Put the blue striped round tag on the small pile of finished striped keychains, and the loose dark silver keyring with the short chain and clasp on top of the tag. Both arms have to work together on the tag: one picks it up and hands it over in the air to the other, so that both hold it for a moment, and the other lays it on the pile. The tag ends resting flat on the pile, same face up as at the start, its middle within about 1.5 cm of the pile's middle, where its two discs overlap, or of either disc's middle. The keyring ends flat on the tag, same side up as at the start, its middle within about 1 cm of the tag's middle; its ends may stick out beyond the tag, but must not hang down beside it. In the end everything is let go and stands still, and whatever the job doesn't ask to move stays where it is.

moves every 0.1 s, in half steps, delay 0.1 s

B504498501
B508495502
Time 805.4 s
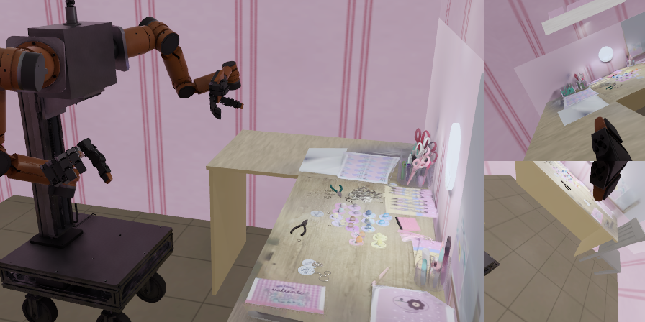C520 R387650616573565478529500596150e298640640 L496646858590533472482470406151e427638915 E500537

B513492502
B516490503
B518488503
B518488503
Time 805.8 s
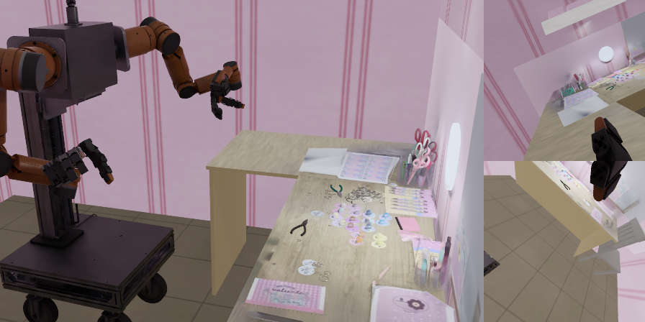C520 R388650614573565478529500596150e300640638 L498646856590533472482470406151e428638913 E500537

B519488503
B519488503
B519487503
B519487504
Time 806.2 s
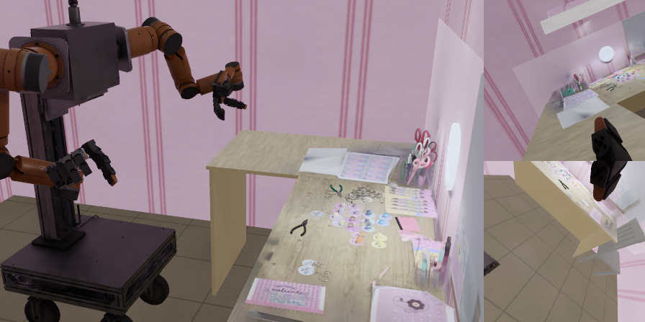C520 R392650611573565478529500596150e303640635 L501646853590533473482470406151e431638910 E500537

B519487504
B518487503
B518487504
B518487504
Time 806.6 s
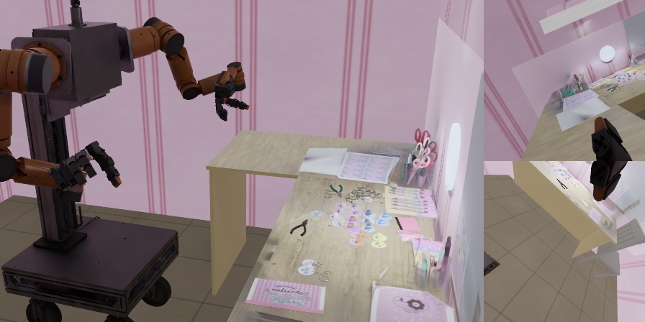C520 R396650608573565479529500596150e307640631 L503646850591533473483470406151e434638907 E500537

B519488504
B519488504
B519488504
B519487503
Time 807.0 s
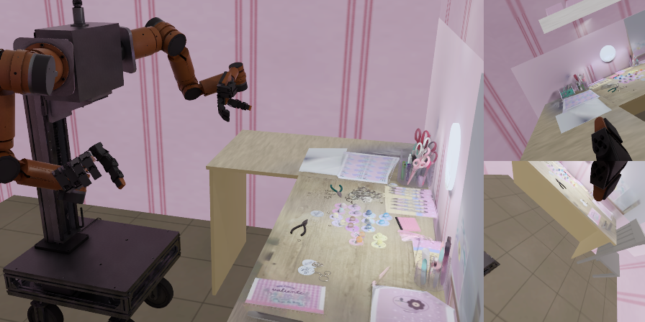C520 R400650604573565479528500596150e311640627 L506646848591533474484470406151e436638904 E500537

B519487504
B519487503
B518487504
B518488504
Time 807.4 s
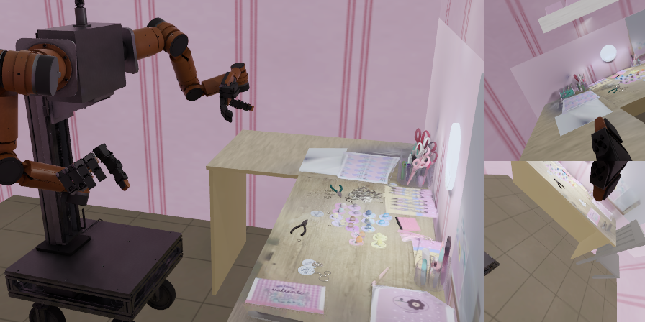C520 R404650601573565479528500596150e315640623 L509646845591533474484470406151e439638900 E500537

B518488504
B519488504
B519487504
B519487504
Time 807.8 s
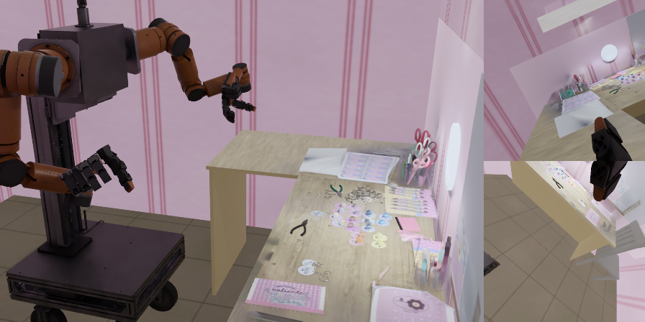C520 R408650598573565480527500596150e319640620 L512646842591533475485470406151e441638897 E500537

B519487503
B519487503
B518487503
B518487504
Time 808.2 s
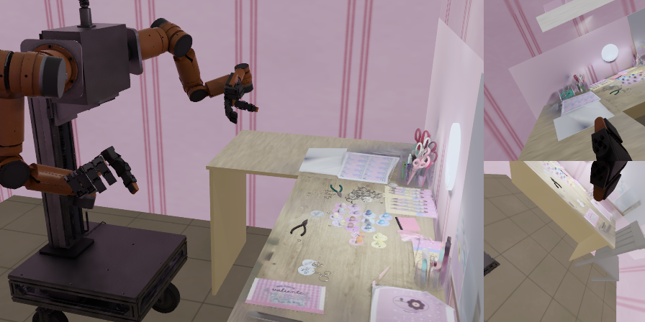C520 R413650594573565480527500596150e323640616 L515646839591533475485470406151e444638894 E500537

B518487504
B519488504
B519488504
B519488504
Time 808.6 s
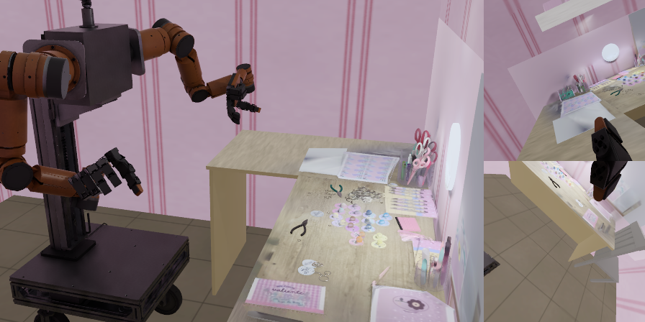C520 R417650591573565480526500597150e327640612 L517646837591533476485470406151e446638891 E500537

B519488504
B518487504
B518487503
B518487504
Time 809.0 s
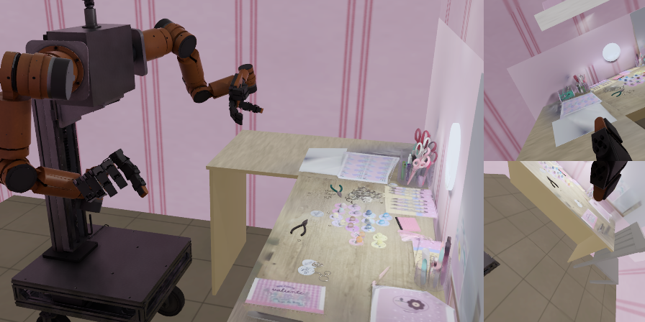C520 R421650588573565481525500597150e331640608 L520646834591533476486470406151e449638888 E500537

B519487503
B519487504
B519487504
B519487504
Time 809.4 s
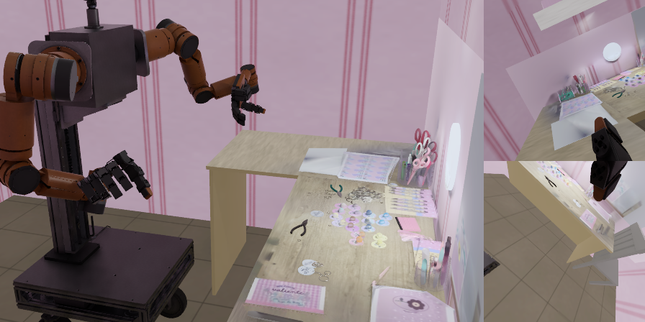C520 R425650585574565481525500597150e335640605 L523646831591533476486470406151e452638885 E500537

B518488504
B518488504
B518488504
B518487503
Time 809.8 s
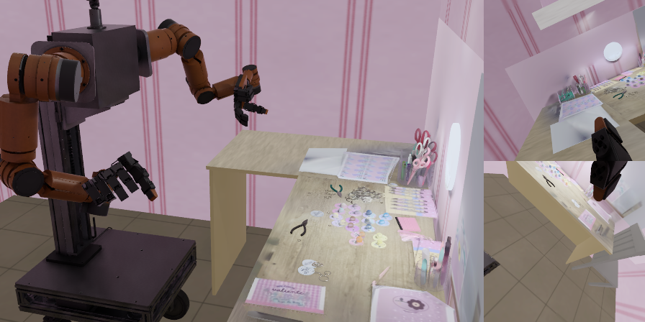C520 R429650581574565482524500597150e339640601 L526646829592533477487470405151e454638882 E500537

B519487503
B519487504
B519487504
B519487504
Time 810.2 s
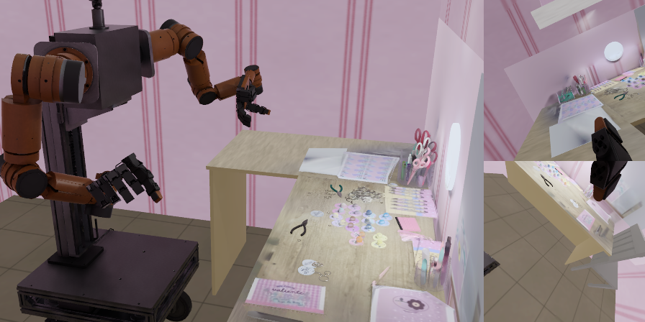C520 R433650578574565482524500597150e343640597 L529646826592533477487470405151e457638879 E500537

B519487504
B518488504
B518488503
B518488503
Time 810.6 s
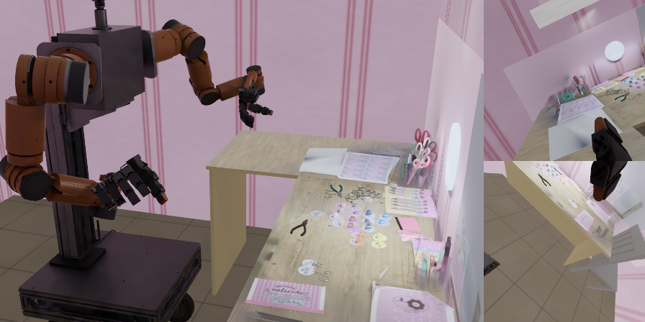C520 R438650575574565482523500597150e348640594 L532646823592533478488470405151e459638876 E500537

B518487504
B519487504
B519487504
B519487504
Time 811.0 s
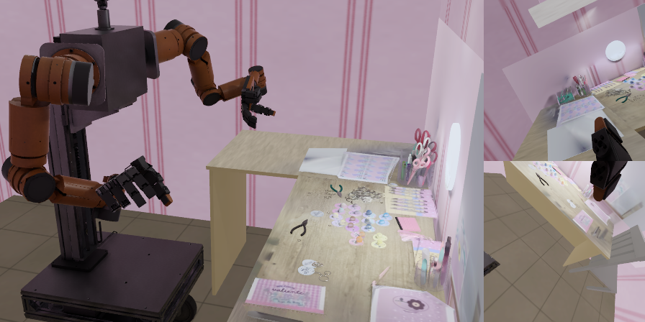C520 R442650572574565483523500597150e352640590 L535646821592533478488470405151e462638873 E500537

B519487504
B519487503
B518487503
B518487504
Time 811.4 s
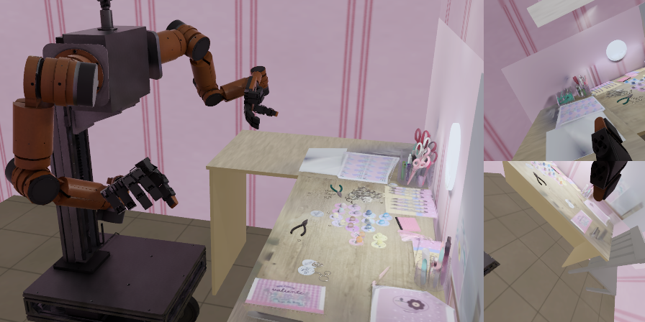C520 R446650569574565483522500597150e356640586 L538646818592533479489470405151e465638870 E500537

B518488504
B519488504
B519488504
B519487504
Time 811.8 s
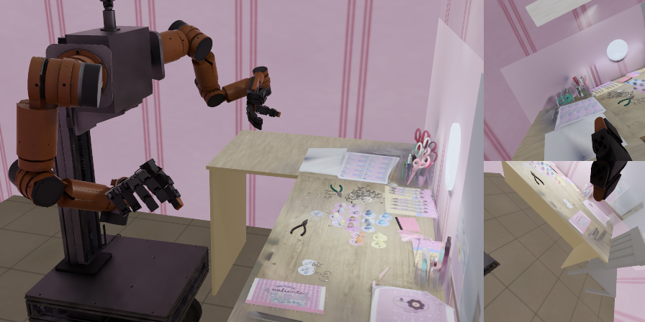C520 R450650566574565484522500598150e360640583 L541646815592533479489470405151e467638867 E500537

B519487504
B518487503
B518487503
B518487504
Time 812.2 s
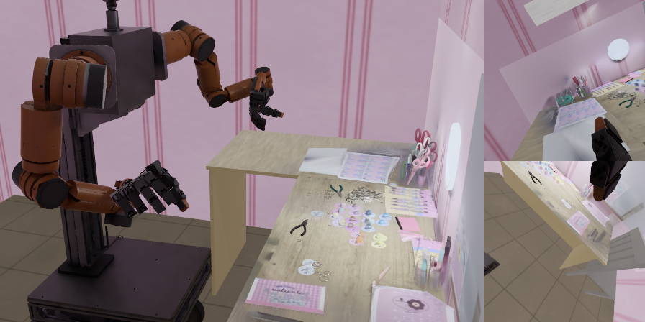C520 R455650563574565484521500598150e364640579 L544646813592533480490470405151e470638864 E500537

B518487504
B519487504
B519487504
B519488504
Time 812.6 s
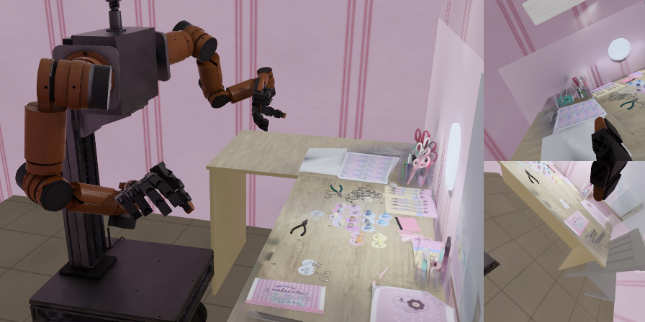C520 R459650560574565484521500598150e368640576 L547646810592533480490470405151e473638861 E500537

B519488504
B518488504
B518487503
B518487504
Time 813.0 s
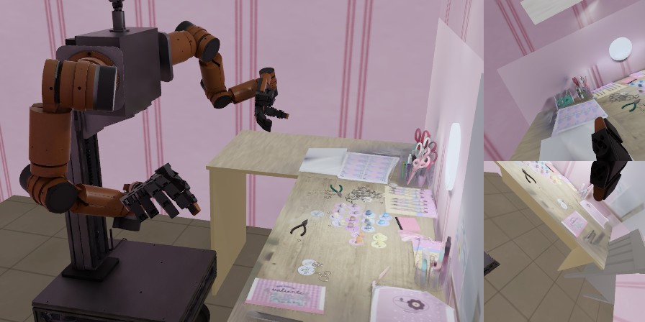C520 R463650557574565485520500598150e373640572 L550646808592533481491470405151e476638858 E500537

B518487503
B519487503
B519487504
B519487504
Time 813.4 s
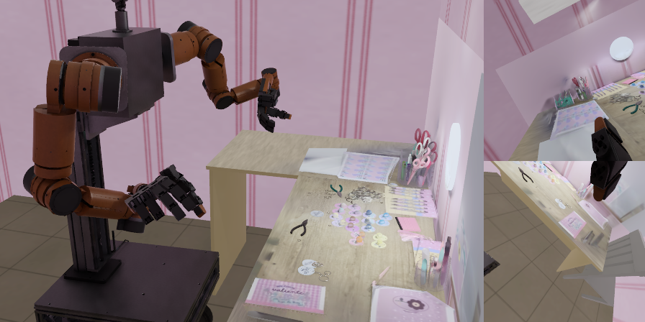C520 R468650554574565485520500598150e377640569 L553646805593533481491470405151e478638855 E500537

B519487504
B518487504
B518487504
B518487504
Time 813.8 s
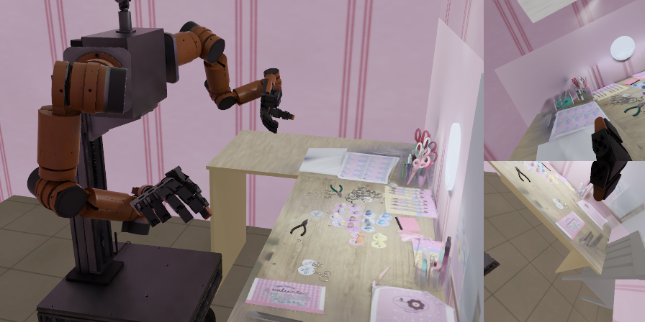C520 R472650551575565486519500598150e381640565 L556646803593533482492470405151e481638852 E500537

B518487504
B519488503
B519488503
B519488503
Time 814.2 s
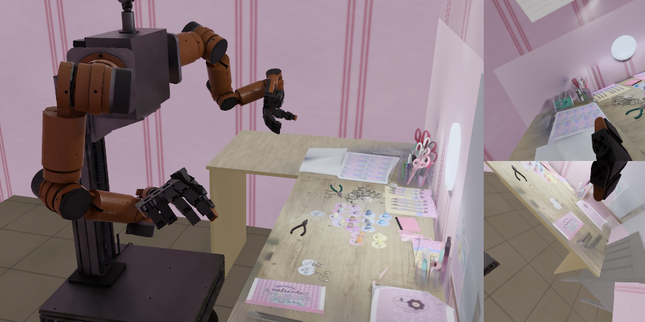C520 R476650548575565486519500598150e385640562 L559646800593533482492470405151e484638849 E500537

B519487504
B518487504
B518487504
B518487504
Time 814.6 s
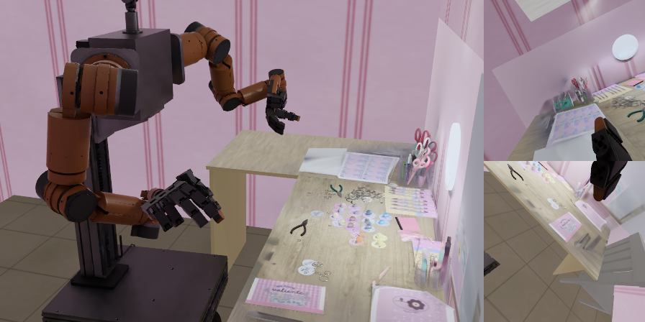C520 R481650545575565486518500598150e390640559 L562646798593533483493470405151e487638846 E500537

B518487504
B519487504
B519487504
B519487503
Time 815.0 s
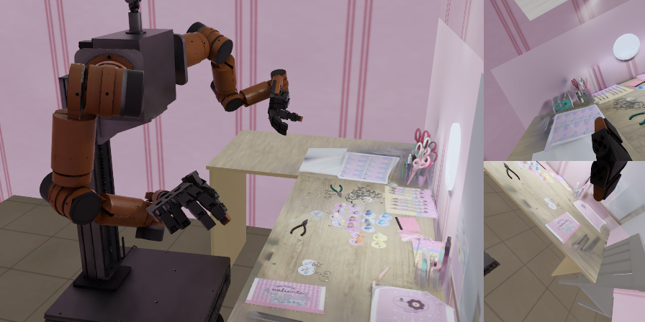C520 R485650542575565487518500598150e394640555 L565646795593533483493470405151e489638843 E500537

B519487503
B518487503
B518487504
B518487504
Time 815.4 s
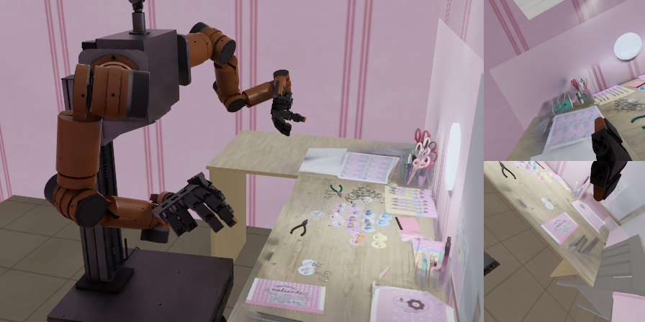C520 R490650539575565487517500598150e398640552 L568646792593533484494470405151e493638840 E500537

B518488504
B518488504
B518488504
B519487504
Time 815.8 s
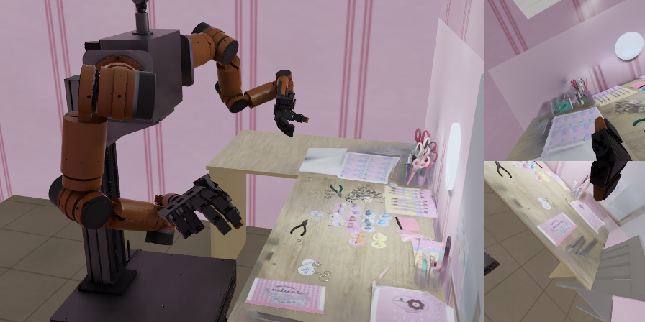C520 R494650536575565488517500599150e403640548 L571646790593533484494470405151e495638838 E500537

B519487504
B519487504
B519487504
B518487503
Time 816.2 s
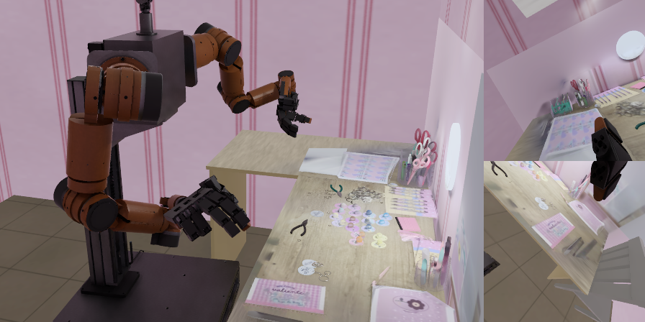C520 R499650533575565488516500599150e407640545 L574646788593533485495470405151e498638835 E500537

B518487503
B518487503
B518487504
B518487504
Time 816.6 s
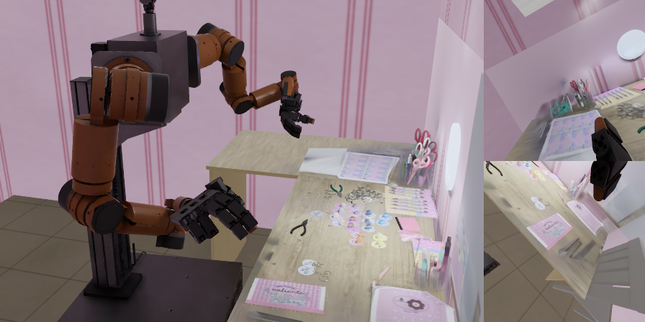C520 R503650530575565488516500599150e412640542 L577646785593533485495470405151e501638832 E500537

B518487504
B518487504
B518487504
B514490503
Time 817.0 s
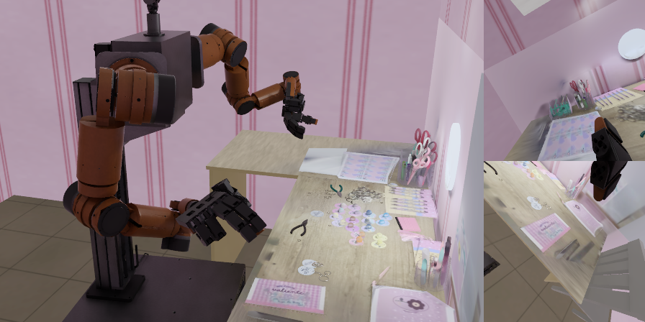C520 R507650528575565489515500599150e416640539 L580646783593533486496470405151e504638829 E500537

B510493502
B506495501
hold
hold
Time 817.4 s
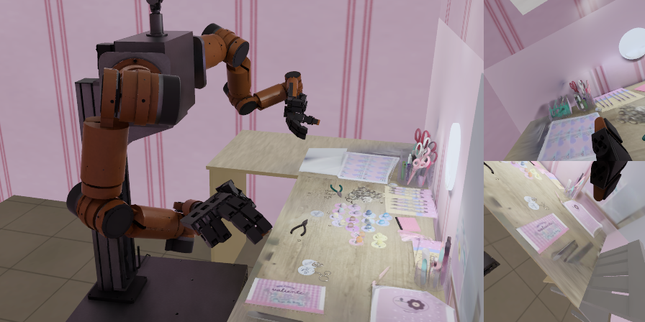C520 R510650526575565489515500599150e419640537 L582646781593533486496470405151e506638827 E500537

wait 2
R511502506498496502495 L507504495500498502494
R520502513498492502495 L512506488501496506494
R523500514498490502500 L514506485499496506500e497492521
R523502514496490503500 L514506485499496504500e493488530
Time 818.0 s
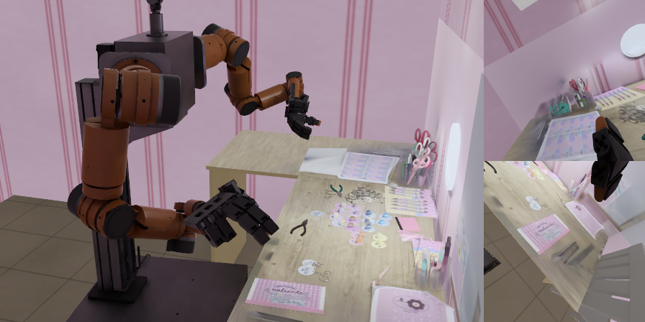C520 R513650528574566491511501599145e420640536 L584647780593535488499470405145e506638827 E500537

R523502514496490503494 L510512488501496506492
R523500514496490503494e498500498 L514508485501496506492
R524500512498490502500e497500496 L515506483501496506500e506490513
R522502512498490502500 L516506485501496506500e505490517
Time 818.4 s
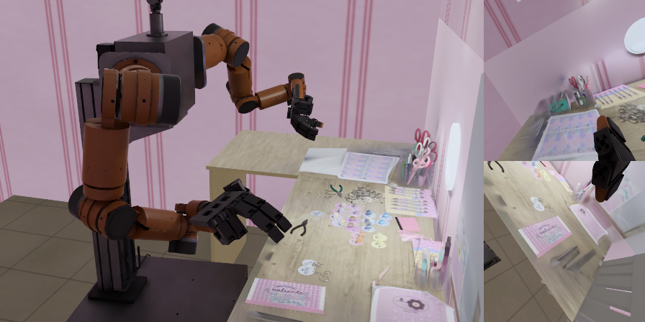C520 R518650531574567496503503600139e421640534 L587648777592539491504470405137e506636829 E500537

R523502514496490503500 L514510485501496508500
R523502514496490503500 L516508485499496506500
R518500511498492502500 L512506488499496504500
R518500511498492502494 L511508484501496506490
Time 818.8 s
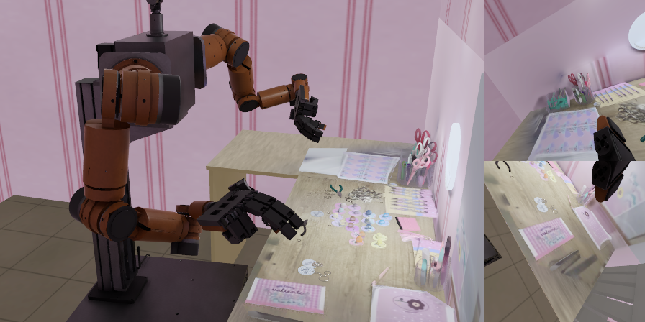C520 R523651534572569500496505600139e422640533 L591650774590544494508471405137e508635830 E500537

R523502514496490503494 L513508480501496506490
R523502514496490503500 L512508478499494506500
R523502514498490502500 L510510478499494508500
R523502514498490502500 L512510478501496508500
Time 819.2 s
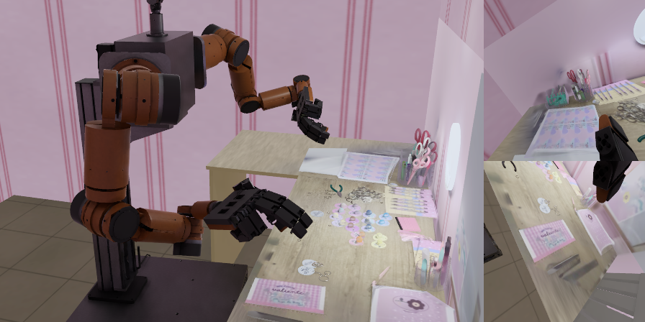C520 R528651537571570504488507599133e424640530 L593652770587548498514471405127e510636827 E500537

R523502514497490505500e519498479 L512510478501496506500
R518500511496492503500e519498481 L510506484501496504500
R517500515498490500493 L506506487499496504495
R519504517498490502493 L505508483499496504495
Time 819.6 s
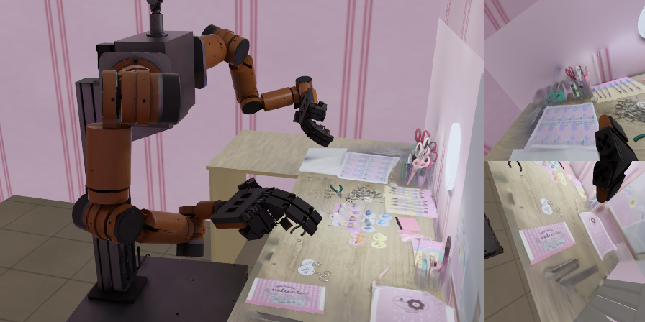C520 R532651540569572507481508598129e427640527 L595654766585552501518473406125e512636825 E500537

R521504517497490505500 L503508483501496504500
R521502517497488505500 L503506483501498504500
R521502517496488503500 L505508483501498504500
R521502517496490503500 L505508483501496504500
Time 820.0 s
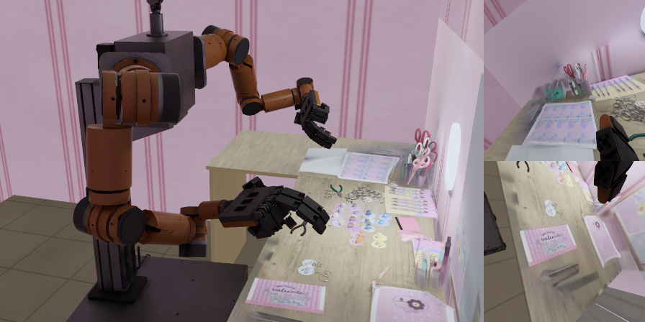C520 R537652544566574511472510596126e429639525 L596655762583555503521473406122e512637822 E500537

R512502510498494502500 L502504489
R510502512498492502495 L500504490498498502500
R515504518498490502495 L502506488499498504500
R519504519496490503500 L502506486501498504500
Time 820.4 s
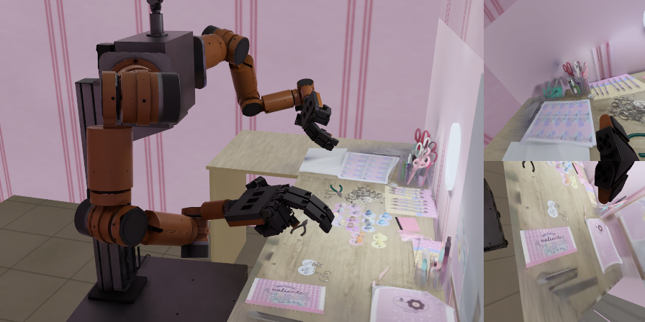C520 R540653547564576514466511593120e431639523 L597656760582557505524474406122e512638820 E500537

R519506519496488503500 L502506486501498504500
R517504519496488503500 L502506486501498504500
R515504518496490503500 L501508482501496504490
R513504516498490502500 L500512478499496506490
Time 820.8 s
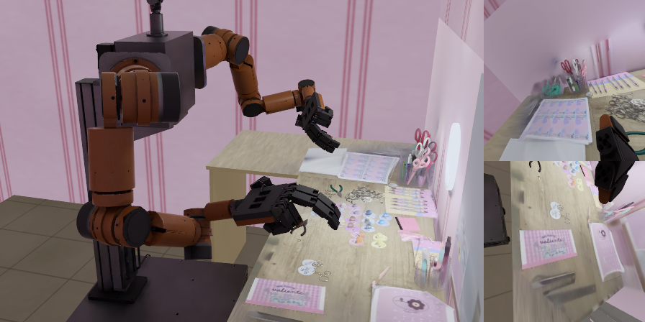C520 R544654551561578518458512590120e433638520 L597658757580560507527475407117e513638818 E500537

R513504516498492502500 L502512473499496506500
R513504516498492502500 L502510473501494506500
R511504514498492502500 L500510478501496504500
R511504514496490503490 L500510478499496504493
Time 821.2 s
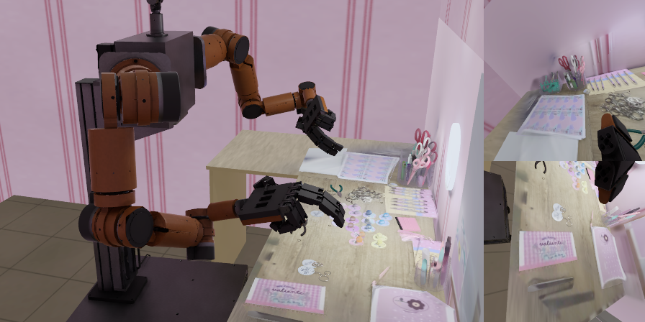C520 R546655555558579521452513587120e435638519 L597660751577563510531477408112e513639815 E500537

R514506520496488503490 L498510476499496506493
R514506520496488503500 L498510474501496506500
R514506520497490505500 L500512474501496506500
R514506520497490505500 L498512474499496506500
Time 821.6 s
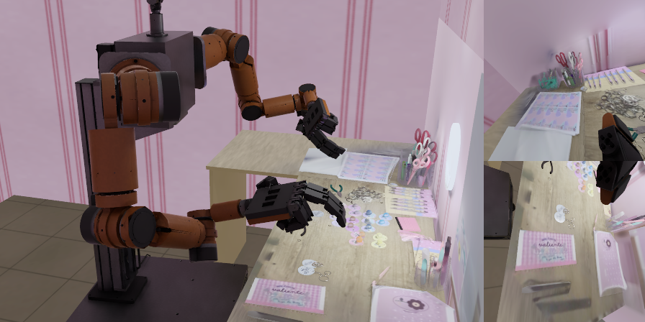C520 R549656559554581523444514582111e437637516 L597663746574567512535478409105e513640811 E500537

R511506518498490502500 L498508478499496506500
R509506519496488503494 L499506482501496504500
R510508523496488503494 L497508482501496504500
R512508522496488503500 L497508482
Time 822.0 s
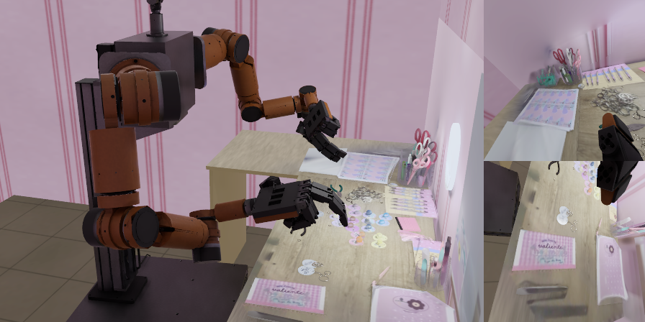C520 R551657563550583526437514577104e439636514 L597665742570570515539480410105e512641808 E500537

R512508522497486505500 L497506482499498504500
R510508523497486505500 L497508482
R506504513498492502500 L498504490
R505506515498492502495 L498506488501496504492
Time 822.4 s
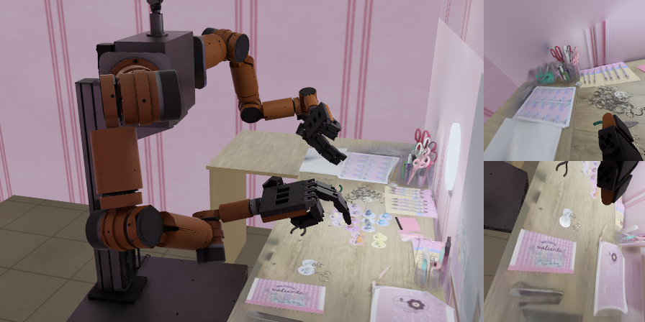C520 R554659568545585528430513570104e442635512 L596666739568571515540480411105e512641805 E500537

R506510523496488503495 L497510480501494506492
R508510523494486503500 L494510475501496506500
R505506517496490503500 L495508481
R503506516498492502494 L495506481499498504493
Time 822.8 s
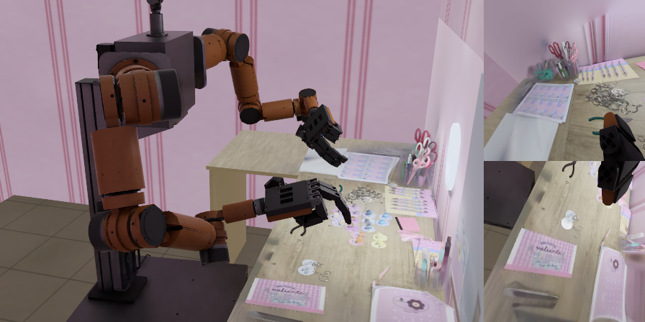C520 R555661572540586530424514563099e444633510 L595668735565574518544483412097e511642802 E500537

R503508518496490503495 L494510477499496506493
R503508518496488503500 L494512475501494506500
R503508520496488503500 L492510475501494506500
R503508518496490503500 L492510475499496506500
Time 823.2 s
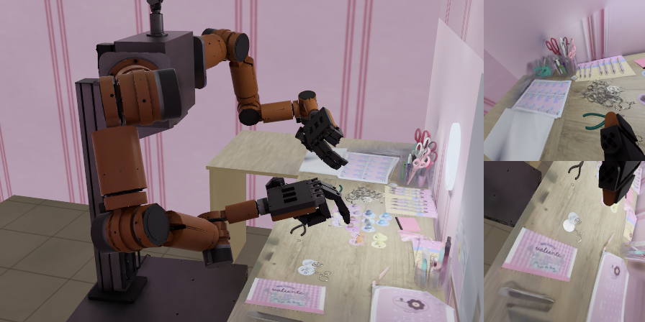C520 R555662576536588531419513557094e446632508 L594670730561577520548485414089e510642799 E500537

R502506514498492502500 L495508481
R501506516497490505493 L493510481501496504494
R501510520497488505493 L490512477501496506494
R501510520496486503500 L488510476499496506500
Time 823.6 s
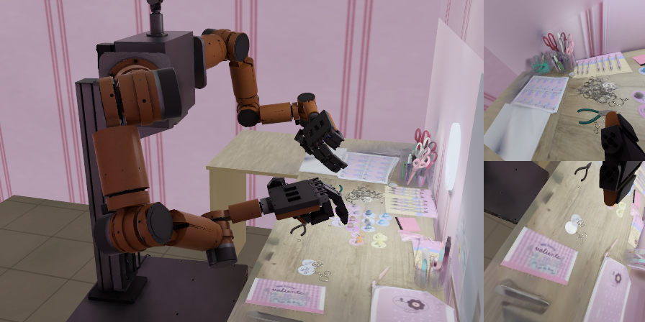C520 R556664580531590532414512550086e449631506 L592672726557579522551487415083e509643796 E500537

R499510520496486503500 L490510475499496506500
R499510520496488503500 L490512475501496506500
R498510523495486505495 L490510479501496506500
R496512523495484505495 L491508481499496504500
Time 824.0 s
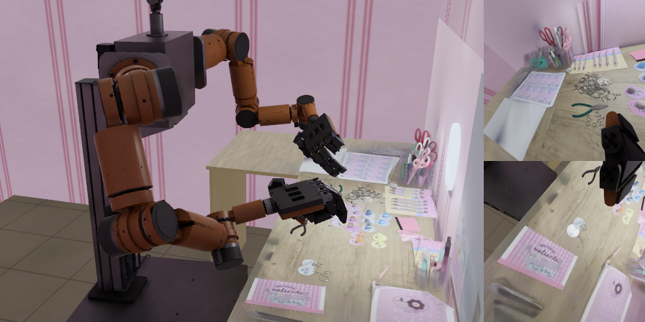C520 R555666585525591532409511541084e452629504 L590675721553581524554490417083e508643792 E500537

R495512521497484505500 L491508483499496504500
R495510519497486505500 L489508486501496504500
R495510517494486503494 L489510482501496504491
R493510519494486503494 L488512478501496506491
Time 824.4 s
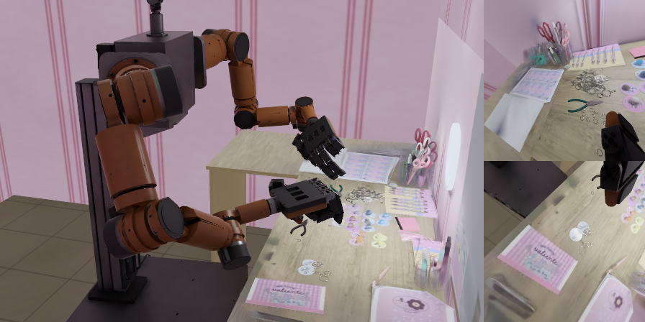C520 R554669590518593532405508530078e456626502 L588676717550583526557491418079e506643789 E500537

R493510517496486503500 L486512478499496508500
R493510517496486503500 L488510480499496506500
R492510513494488503494 L488512480501496506493
R492510513497488505494 L486514478501496506493
